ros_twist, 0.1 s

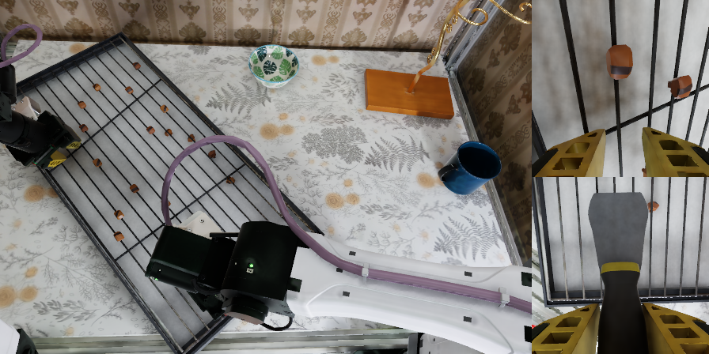R 131 15 143, 24 16 -96, 64 -76 4, 31. L 414 331 49, 29 -24 -93, 59 -72 37, 25. Camera -11 -5 727, 47 -8 -88, -3 -100 7

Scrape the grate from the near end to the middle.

right_twist: {linear: {x: 0.110, y: 0.080, z: -0.012}, angular: {x: 0.03, y: -0.02, z: -0.03}}
right_gripper: {position: 0.000}
left_twist: {linear: {x: 0.000, y: 0.000, z: 0.000}, angular: {x: 0.00, y: 0.00, z: 0.00}}
left_gripper: {position: 0.026}
